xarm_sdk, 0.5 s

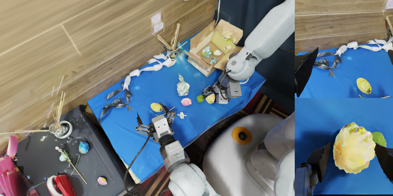R 348 3 35, 12 8 -99, 59 79 13, 61. L 421 341 277, 93 -24 -27, -25 -97 -1, 92. Camera 192 471 897, 38 -22 -90, -61 -79 -6
right.set_servo_cartesian([347.7, 2.7, 34.6, 172.5, 2.6, 142.9])
right.set_gripper_position(561)
left.set_servo_cartesian([421.4, 340.8, 277.0, -178.1, -74.1, -16.2])
left.set_gripper_position(850)

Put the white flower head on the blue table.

right.set_servo_cartesian([351.4, -14.7, 104.2, 172.9, 1.9, 139.9])
right.set_gripper_position(562)
